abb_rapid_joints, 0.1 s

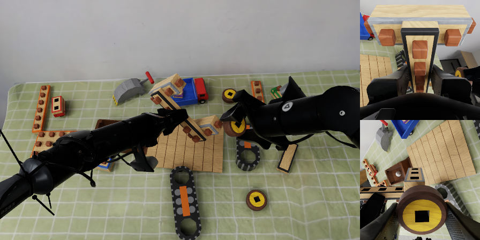R joints 21 77 -64 29 51 44, 295 -89 246, 35 56 -75, -38 -65 -66, 51. L joints -22 84 -45 66 -32 74, 334 32 222, 55 -75 -36, -33 -59 74, 31. Camera 13 -3 711, 54 5 -84, 1 -100 -5
T_ROB_R: MoveAbsJ [21.0,77.5,-64.4,28.9,51.0,43.9], vmax, fine, tool0;
T_ROB_R: g_MoveTo 51.1;
T_ROB_L: MoveAbsJ [-21.9,84.5,-44.7,66.5,-31.6,74.4], vmax, fine, tool0;
T_ROB_L: g_MoveTo 31.2;

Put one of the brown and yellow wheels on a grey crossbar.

T_ROB_R: MoveAbsJ [21.7,78.5,-64.7,30.0,48.9,43.3], vmax, fine, tool0;
T_ROB_R: g_MoveTo 37.6;
T_ROB_L: g_MoveTo 17.7;
